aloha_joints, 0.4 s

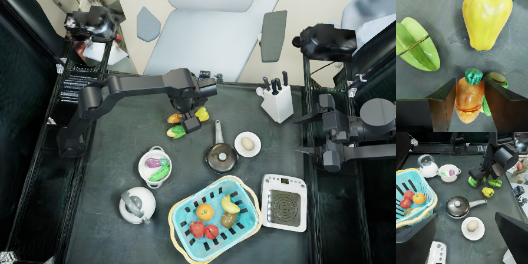R joints 4 37 64 -62 1 1, 5 -263 301, 3 81 -58, 100 -3 1, 69. L joints 13 129 109 -74 0 -9, 142 66 57, -2 6 -100, -88 -47 -1, 31. Camera -202 -8 928, 31 1 -95, 5 -100 0
[0.233, 2.247, 1.903, -1.291, -0.006, -0.151, 0.36, 0.073, 0.654, 1.122, -1.088, 0.022, 0.009, 0.81]

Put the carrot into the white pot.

[0.025, 1.897, 1.574, -1.217, 0.042, -0.464, 0.29, 0.073, 0.654, 1.122, -1.088, 0.022, 0.009, 0.80]
